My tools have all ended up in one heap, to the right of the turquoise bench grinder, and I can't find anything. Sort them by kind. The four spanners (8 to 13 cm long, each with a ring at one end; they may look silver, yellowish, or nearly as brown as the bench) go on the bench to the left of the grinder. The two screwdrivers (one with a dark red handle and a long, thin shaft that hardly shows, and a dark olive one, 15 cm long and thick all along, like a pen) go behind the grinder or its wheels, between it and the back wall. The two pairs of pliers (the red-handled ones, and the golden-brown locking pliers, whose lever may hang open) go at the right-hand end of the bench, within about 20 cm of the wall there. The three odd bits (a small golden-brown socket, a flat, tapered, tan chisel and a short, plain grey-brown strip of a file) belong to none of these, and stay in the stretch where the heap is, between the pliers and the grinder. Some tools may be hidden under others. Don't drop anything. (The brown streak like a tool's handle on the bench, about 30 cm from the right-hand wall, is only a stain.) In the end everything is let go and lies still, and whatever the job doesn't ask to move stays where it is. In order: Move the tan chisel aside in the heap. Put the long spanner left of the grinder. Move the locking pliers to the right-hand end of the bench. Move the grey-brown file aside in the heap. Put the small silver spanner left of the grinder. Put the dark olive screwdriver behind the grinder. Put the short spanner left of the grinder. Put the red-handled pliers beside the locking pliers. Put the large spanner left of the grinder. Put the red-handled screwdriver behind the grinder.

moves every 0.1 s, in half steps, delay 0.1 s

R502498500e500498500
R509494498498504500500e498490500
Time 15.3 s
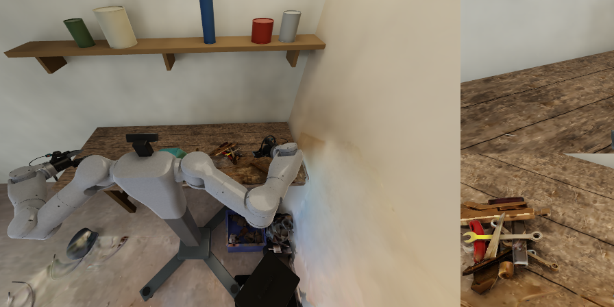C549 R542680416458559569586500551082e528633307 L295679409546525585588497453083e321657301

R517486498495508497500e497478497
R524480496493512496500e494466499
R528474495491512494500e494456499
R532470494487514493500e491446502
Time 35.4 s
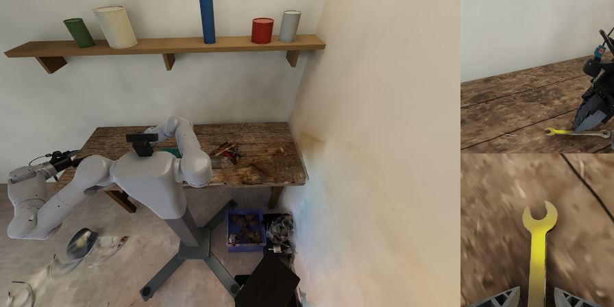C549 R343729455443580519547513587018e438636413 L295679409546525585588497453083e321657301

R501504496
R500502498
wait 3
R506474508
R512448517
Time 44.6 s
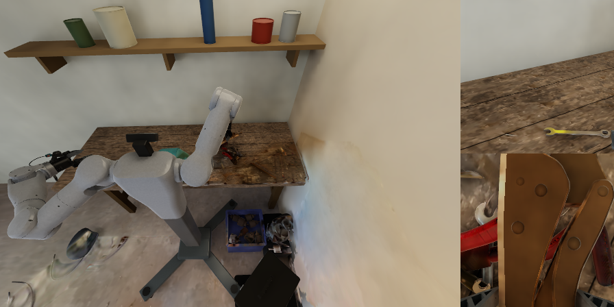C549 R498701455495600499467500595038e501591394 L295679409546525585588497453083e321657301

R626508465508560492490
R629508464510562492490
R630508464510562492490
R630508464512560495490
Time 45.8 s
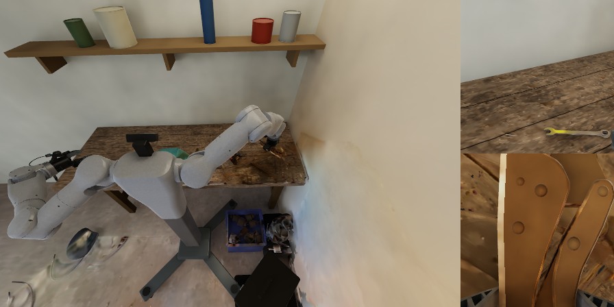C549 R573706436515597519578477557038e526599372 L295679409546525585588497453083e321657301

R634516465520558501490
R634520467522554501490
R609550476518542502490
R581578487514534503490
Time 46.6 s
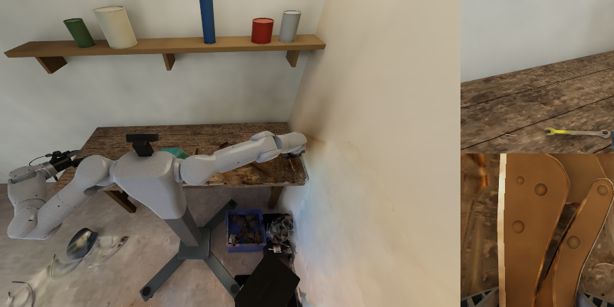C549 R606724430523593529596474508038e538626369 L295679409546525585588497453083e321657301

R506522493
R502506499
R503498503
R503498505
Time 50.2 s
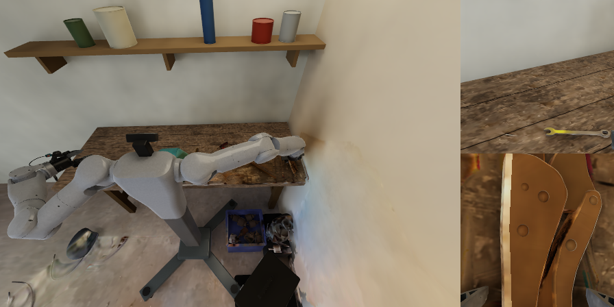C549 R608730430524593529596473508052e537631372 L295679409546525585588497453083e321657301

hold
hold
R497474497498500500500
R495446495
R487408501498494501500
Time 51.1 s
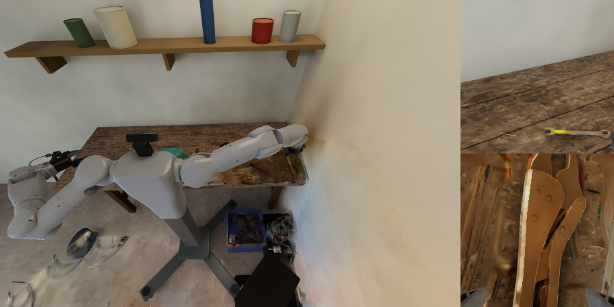C549 R600709428520596521595476519052e535615367 L295679409546525585588497453083e321657301

R380452536491480502494
R371470536489480503494
R371474536488480505500
R371476540488480505500
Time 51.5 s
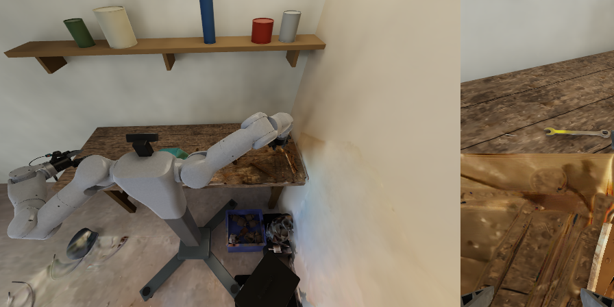C549 R576701434514598515593481533046e529601368 L295679409546525585588497453083e321657301

R369478537488480505500
R370480536488480505500
R370482534488480505500
R370482534488478505494
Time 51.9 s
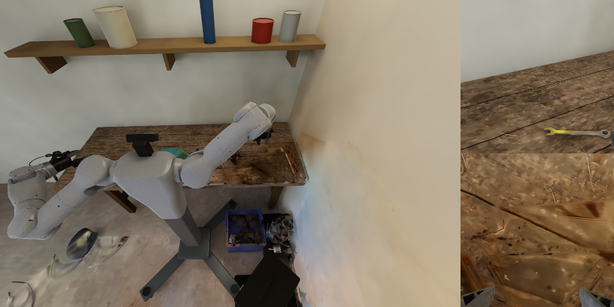C549 R547696442508599509588489547045e521593373 L295679409546525585588497453083e321657301

R371484532490478506494
R372484532490480506494
R375484531488480505500
R397486526491482504500
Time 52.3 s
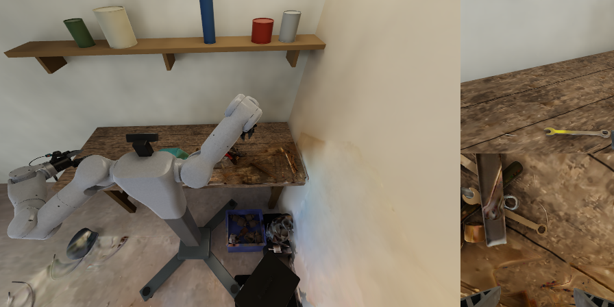C549 R522693449502600502581497559037e514589380 L295679409546525585588497453083e321657301

R419490521493486502500
R458496510496494501500
R486500505
hold
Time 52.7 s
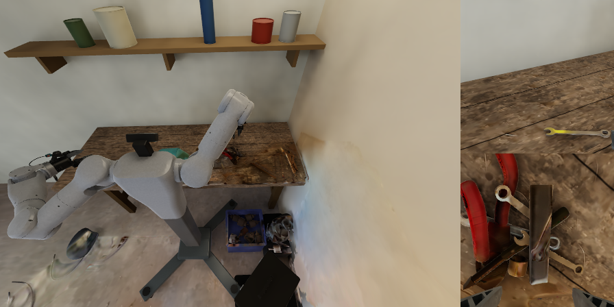C549 R511691451500600499577500564037e509588384 L295679409546525585588497453083e321657301

hold
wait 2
R497522503
R497544505
R494578507
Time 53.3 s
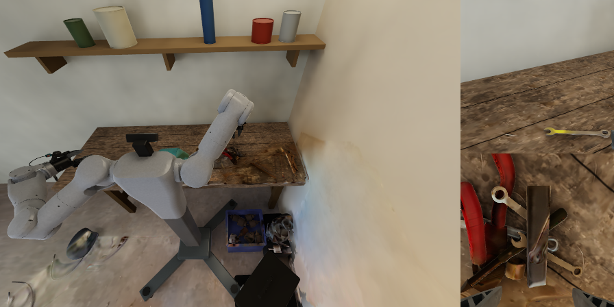C549 R511694452501600500577499564037e509590386 L295679409546525585588497453083e321657301

R494598509
R493602504
R493594502
R496578501
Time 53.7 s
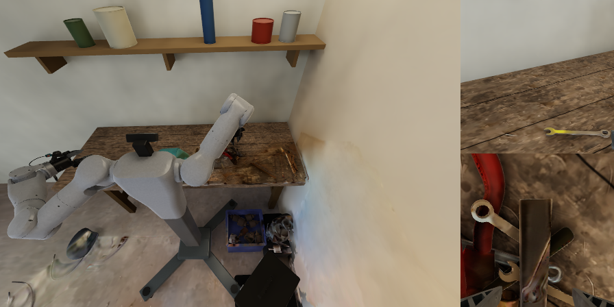C549 R510711454501600500577499564037e510598393 L295679409546525585588497453083e321657301

R499568498
R500540498
R499516496
hold
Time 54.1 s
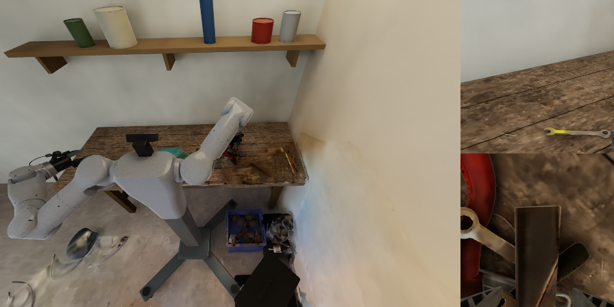C549 R510722454501600499577500564037e510604398 L295679409546525585588497453083e321657301

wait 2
R500504502
R500506502
R500508500
R502510500
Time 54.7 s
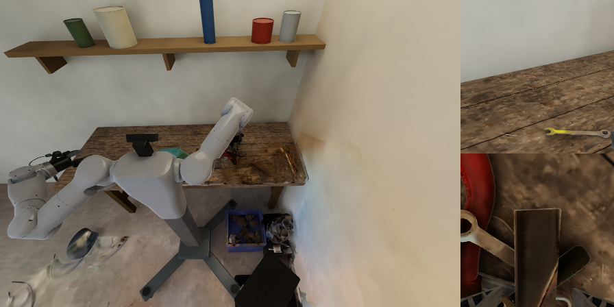C549 R510723454501600499577500564037e510605398 L295679409546525585588497453083e321657301

R502510500
R502510500
R500510500
R500510500
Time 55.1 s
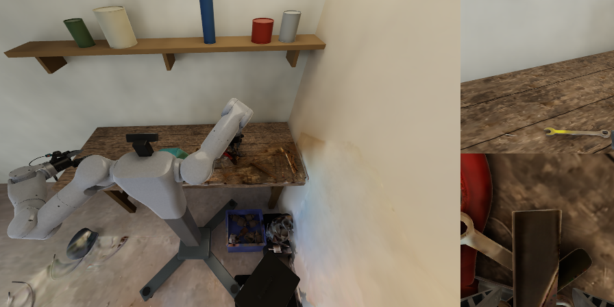C549 R510725454501600499577500564037e511606399 L295679409546525585588497453083e321657301

R500510500
R502506500
hold
hold
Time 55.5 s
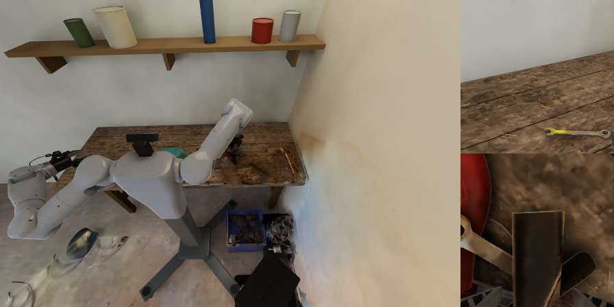C549 R510726454501600499577500564037e511607399 L295679409546525585588497453083e321657301

hold
R502500500502502500463
R500500500500502500463
R498500500500500500477
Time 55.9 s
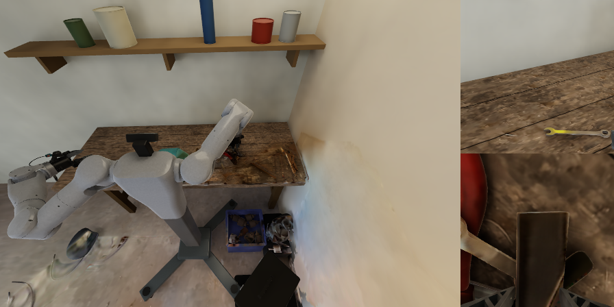C549 R510726455500600500578500563019e511607399 L295679409546525585588497453083e321657301

R500502500500500500486
R500502500500500500487
R500502498500500500487
R500502498500500500487
R500490498
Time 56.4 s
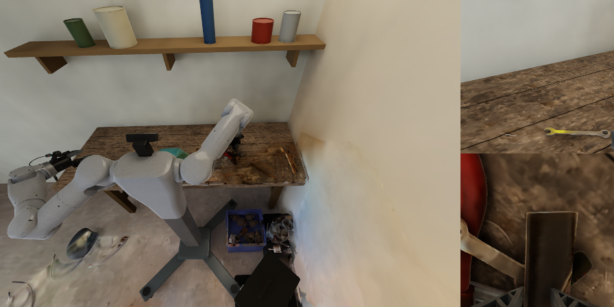C549 R510726455500600500578500563014e511607399 L295679409546525585588497453083e321657301

R500476498
R500468500500500500493
R501466502
R502478500
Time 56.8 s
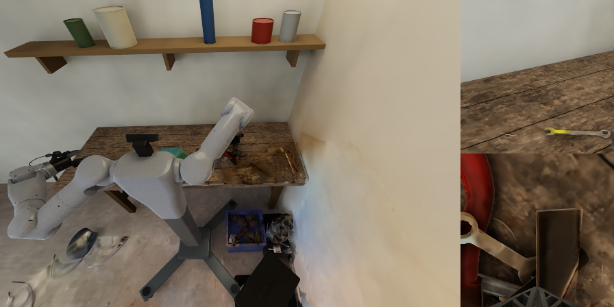C549 R510721455500600500578500563000e511605398 L295679409546525585588497453083e321657301

R502490500
R501500496
hold
hold
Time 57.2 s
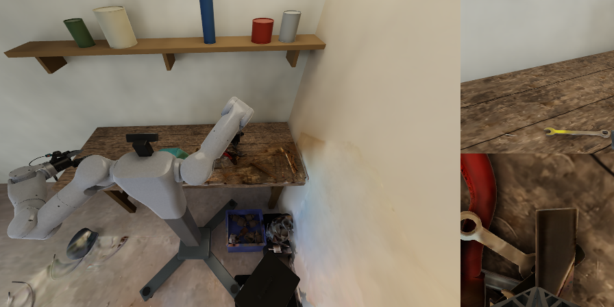C549 R509720455500600500578500563000e511604397 L295679409546525585588497453083e321657301

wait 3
R506506501494500507514
R512512503488500514512
R519518505485500517521
R520522503483500518513
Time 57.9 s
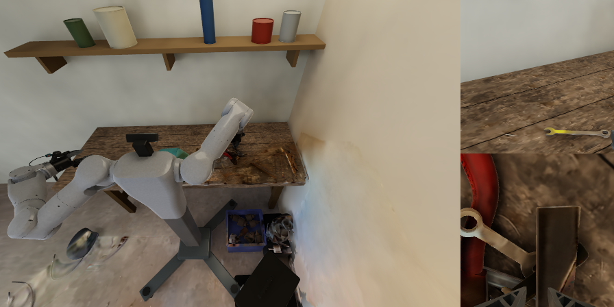C549 R510720455493600494577509563014e511607399 L295679409546525585588497453083e321657301

R521522505484502517520
R519522505485502517514
R511516505491500510508
R508512502
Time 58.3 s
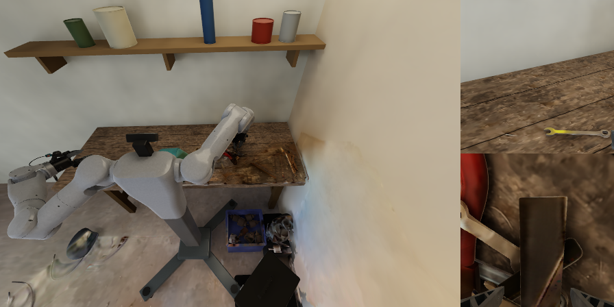C549 R514724455480597484575525561036e510616404 L295679409546525585588497453083e321657301

hold
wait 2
R496502499
R495506497
R495508497
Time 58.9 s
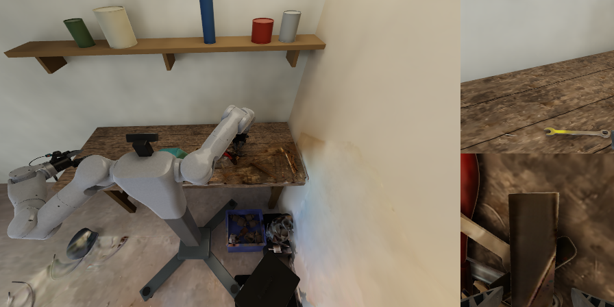C549 R514725455480597483575526561036e509618405 L295679409546525585588497453083e321657301

R497506497
R497506497
R497508497
R497510497
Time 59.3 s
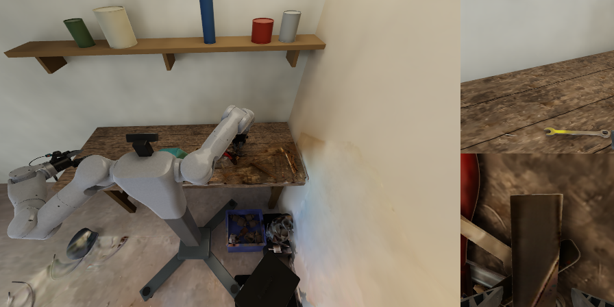C549 R514726455480597483575526561036e509619405 L295679409546525585588497453083e321657301

R497512497
R497512497
R497510497
R499506498
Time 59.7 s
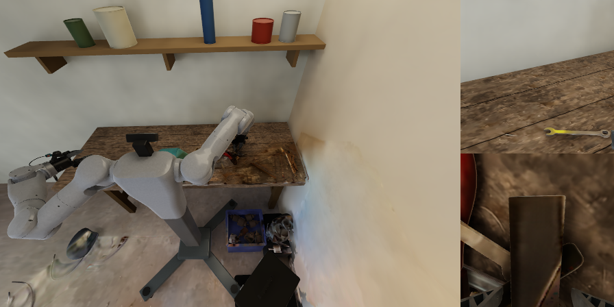C549 R513728455480597483575526561036e509619406 L295679409546525585588497453083e321657301

R499504498
hold
hold
R499502498500500500463
R499502498500500500463
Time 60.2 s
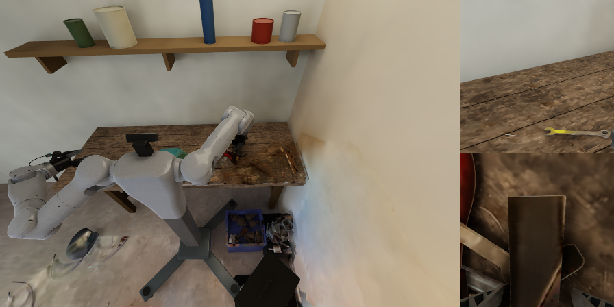C549 R513728455480597483575526561030e509619406 L295679409546525585588497453083e321657301

R500500500500500500477
R500500500500500500477
R500500500500500500477
R500486500
R500472500
R501460502
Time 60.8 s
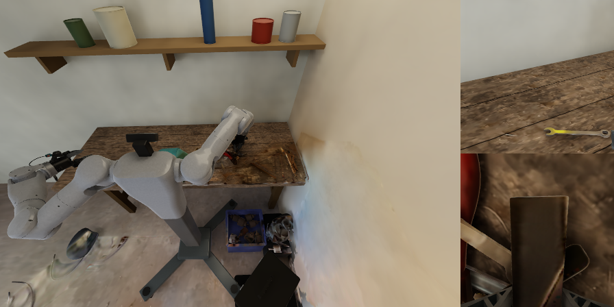C549 R513726454480596483575526561024e509618405 L295679409546525585588497453083e321657301

R503456503
R501472502
R501488502
hold
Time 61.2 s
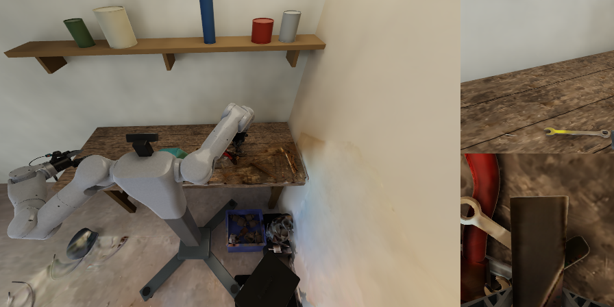C549 R513721455480597483575526561024e509615404 L295679409546525585588497453083e321657301

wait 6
R520506517505500495490
R541512535509500488490
R564524557516500479490
R575530570520500476490
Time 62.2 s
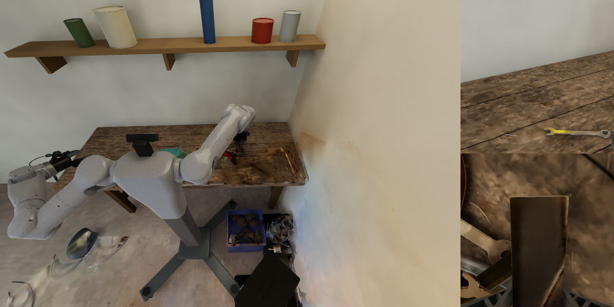C549 R519722459486598488576519562024e509617405 L295679409546525585588497453083e321657301

R555534551517500480490
R530538528515500483490
R505536512506500491490
R496532501
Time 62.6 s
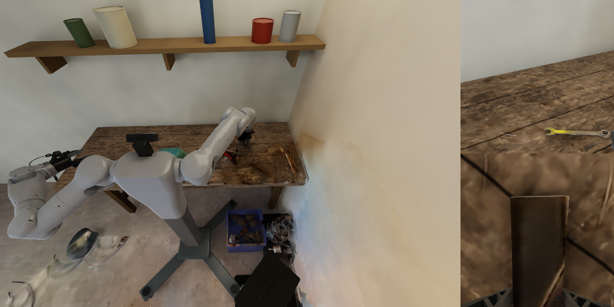C549 R529729469500600500578500563024e508622407 L295679409546525585588497453083e321657301

R498520500500500500514
R498508501500498500512
R497502503500498500510
hold
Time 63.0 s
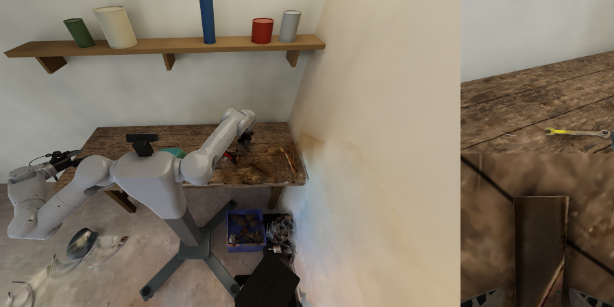C549 R529731468500600499578500563034e508624407 L295679409546525585588497453083e321657301

hold
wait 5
R500472500
R500444500
R501424502501478511500
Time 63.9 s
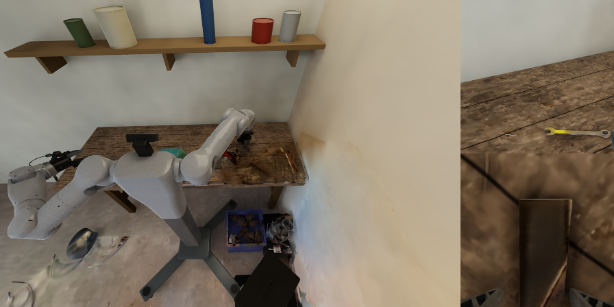C549 R528729468500600499577501564034e508623407 L295679409546525585588497453083e321657301

R501420502501454521500
R509428496504446526495
R508438494505442528495
R510454476507442529493
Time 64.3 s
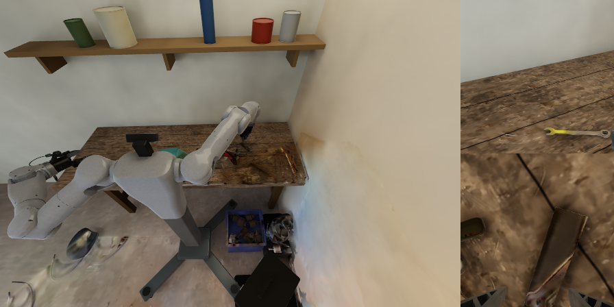C549 R527712468482598497545511589031e511619404 L295679409546525585588497453083e321657301

R511468464512440528500
R512480443515444531495
R512482435517446531500
R511492433514456526500
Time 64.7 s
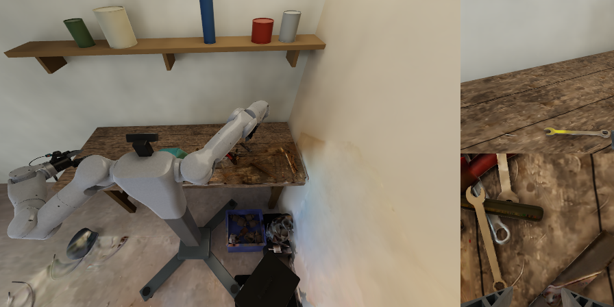C549 R528708459467594494506508600025e517620400 L295679409546525585588497453083e321657301

R508496442513468522500
R504498468507484512500
R503498488
hold
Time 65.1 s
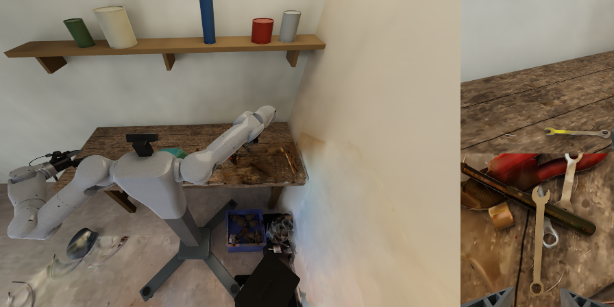C549 R530707450457590493485501599024e523619393 L295679409546525585588497453083e321657301

hold
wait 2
R498526500499502506500
R496550499500504510500
R491578494497506514500
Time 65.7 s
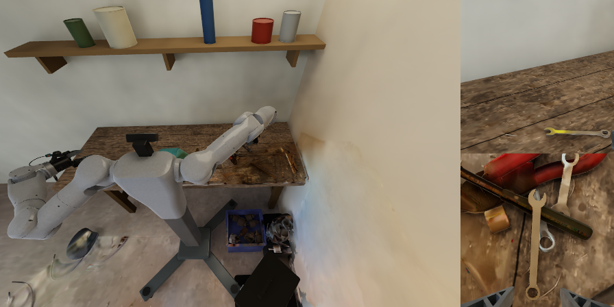C549 R529710451454589494486500599024e523622394 L295679409546525585588497453083e321657301

R487590493496506516500
R482586489496502509500
R478574488
R483538496
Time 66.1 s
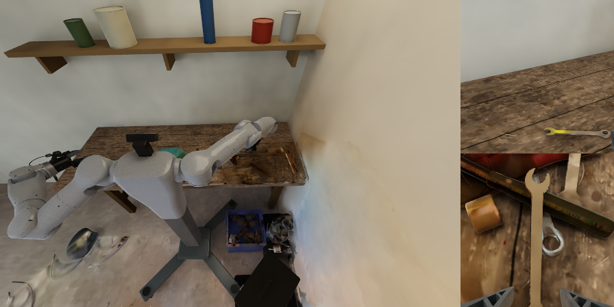C549 R526725450447585495489499599024e522634397 L295679409546525585588497453083e321657301

R491514496
hold
hold
R496504499
R494508499
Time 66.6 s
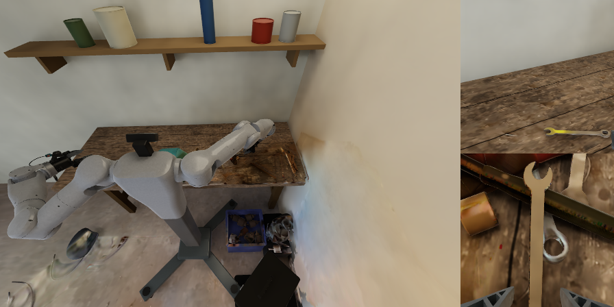C549 R525728450447585494489500599024e521635398 L295679409546525585588497453083e321657301

R494510499
R494510499
R494510499
R495508497
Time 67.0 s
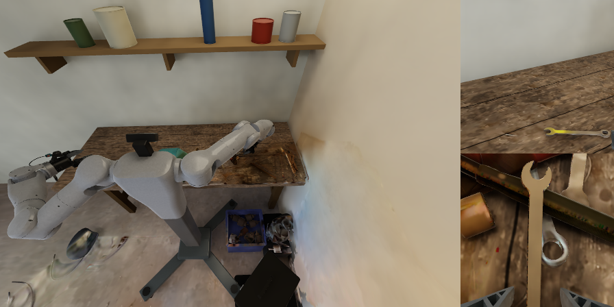C549 R524729450447585494489500599024e521636398 L295679409546525585588497453083e321657301

R495510497
R494508499
R494508499
R497506497
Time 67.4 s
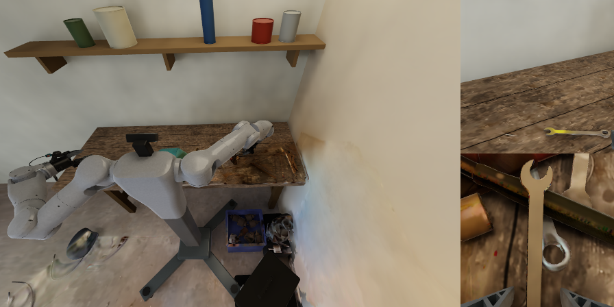C549 R523731450447585494489500599024e521636399 L295679409546525585588497453083e321657301

R499504498
hold
hold
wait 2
R500500500500500500476
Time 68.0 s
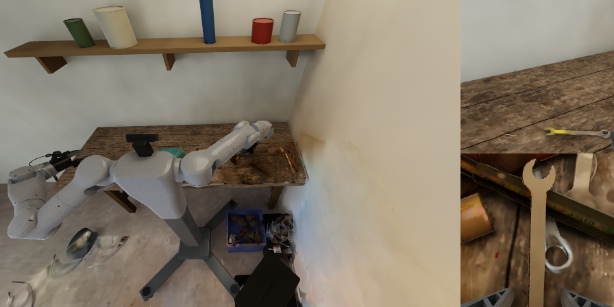C549 R522731449447585494489500599024e521636399 L295679409546525585588497453083e321657301

R500500500500500500476
R500500500500500500489
R500500500500500498494
R500500500500500498494
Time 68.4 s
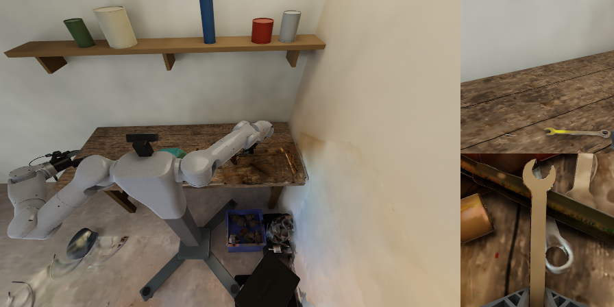C549 R522731449447585494489500599007e521636399 L295679409546525585588497453083e321657301

R498500500498500500494
R500480500
R500460502
R499426504
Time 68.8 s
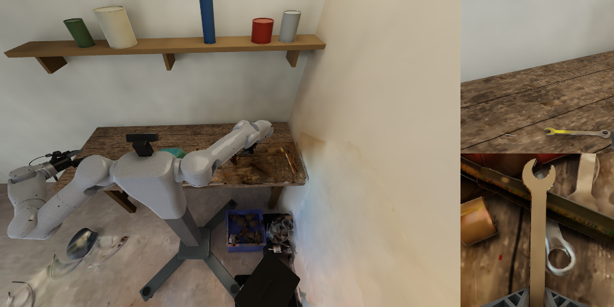C549 R522730449448585493488501599007e521634398 L295679409546525585588497453083e321657301

R501406502
R500402508
R500412506
R501450504
